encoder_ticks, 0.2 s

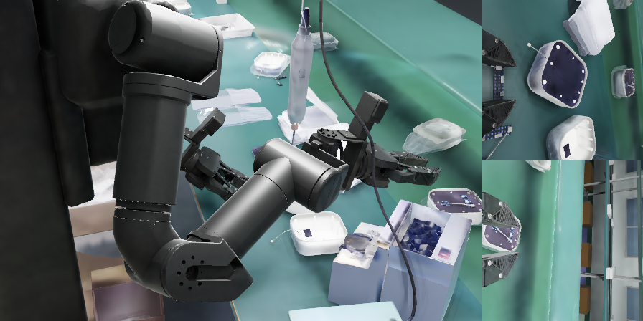R joints 22 -22 -7 -136 -34 34 -29, 477 -338 155, 93 -20 -30, -21 -98 0, 34. L joints -3 37 -64 -131 34 36 37, 270 -68 15, 63 -53 -57, -64 -77 0, 45. Camera -357 -933 754, 48 71 -51, 83 -56 0
2302,1793,1968,504,1663,2430,1723,34,2015,2473,1316,556,2435,2458,2473,45

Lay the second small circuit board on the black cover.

2302,1793,1968,504,1663,2430,1723,34,2004,2476,1338,493,2475,2516,2497,32
